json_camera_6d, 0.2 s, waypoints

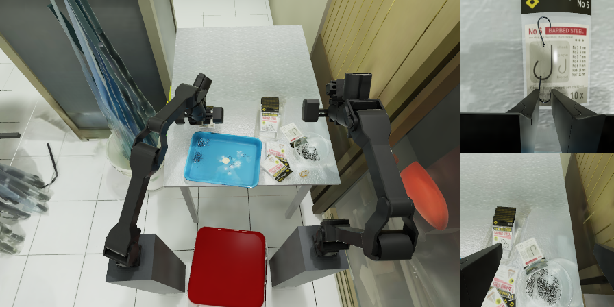R 293 -141 812, -2 -32 95, 100 -1 1, 86. L -112 -124 1098, 9 28 96, 100 -1 -9, 10. Camera 912, 1 -50 -87
{"right": {"position": [0.293, -0.141, 0.812], "rotation": [-0.009, -0.948, -0.317, 1.000, -0.014, 0.014], "gripper": 0.086}, "left": {"position": [-0.112, -0.124, 1.098], "rotation": [0.016, -0.961, 0.275, 0.996, -0.009, -0.087], "gripper": 0.010}}

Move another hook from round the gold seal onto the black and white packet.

{"right": {"position": [0.293, -0.142, 0.812], "rotation": [-0.008, -0.948, -0.318, 1.000, -0.013, 0.012], "gripper": 0.086}, "left": {"position": [-0.112, -0.124, 1.097], "rotation": [0.014, -0.961, 0.275, 0.996, -0.010, -0.087], "gripper": 0.019}}
